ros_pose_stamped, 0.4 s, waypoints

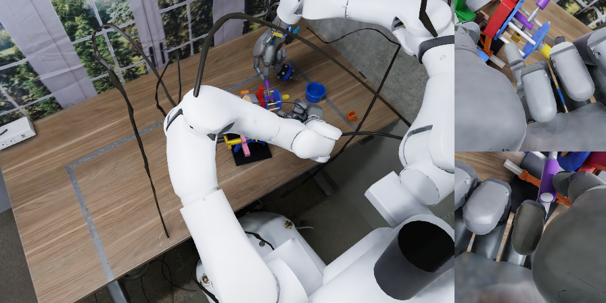R 556 -226 253, -61 23 -76, -70 30 65, 7, tips -51 -147 230, -53 -164 233, -24 -130 145, -1 -129 144, 15 -131 138. L 416 -172 249, 91 32 -26, 25 -93 -28, 32, tips -56 148 222, -56 188 221, -26 152 124, -7 162 127, 13 158 114. Camera -15 290 1093, 42 -27 -87, -54 -84 0
right_pose: {position: {x: 0.5558, y: -0.2263, z: 0.2534}, orientation: {x: 0.523, y: -0.779, z: -0.281, w: 0.202}}
right_gripper: {position: 0.0073}
right_thumb: {thumb_x: -0.0513, thumb_y: -0.1466, thumb_z: 0.2300}
right_index: {index_x: -0.0533, index_y: -0.1641, index_z: 0.2333}
right_middle: {middle_x: -0.0243, middle_y: -0.1302, middle_z: 0.1448}
right_ring: {ring_x: -0.0013, ring_y: -0.1291, ring_z: 0.1442}
right_little: {little_x: 0.0151, little_y: -0.1315, little_z: 0.1384}
left_pose: {position: {x: 0.4155, y: -0.1716, z: 0.2494}, orientation: {x: -0.793, y: -0.020, z: -0.578, w: 0.190}}
left_gripper: {position: 0.0316}
left_thumb: {thumb_x: -0.0560, thumb_y: 0.1481, thumb_z: 0.2216}
left_index: {index_x: -0.0563, index_y: 0.1884, index_z: 0.2213}
left_middle: {middle_x: -0.0257, middle_y: 0.1521, middle_z: 0.1244}
left_ring: {ring_x: -0.0074, ring_y: 0.1620, ring_z: 0.1271}
left_little: {little_x: 0.0135, little_y: 0.1577, little_z: 0.1137}

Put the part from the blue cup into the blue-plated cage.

right_pose: {position: {x: 0.5544, y: -0.2255, z: 0.2490}, orientation: {x: 0.526, y: -0.781, z: -0.275, w: 0.195}}
right_gripper: {position: 0.0000}
right_index: {index_x: -0.0532, index_y: -0.1639, index_z: 0.2332}
right_ring: {ring_x: -0.0013, ring_y: -0.1291, ring_z: 0.1444}
left_pose: {position: {x: 0.4154, y: -0.1715, z: 0.2494}, orientation: {x: -0.793, y: -0.020, z: -0.578, w: 0.190}}
left_gripper: {position: 0.0339}
left_thumb: {thumb_x: -0.0560, thumb_y: 0.1482, thumb_z: 0.2216}
left_index: {index_x: -0.0562, index_y: 0.1881, index_z: 0.2213}
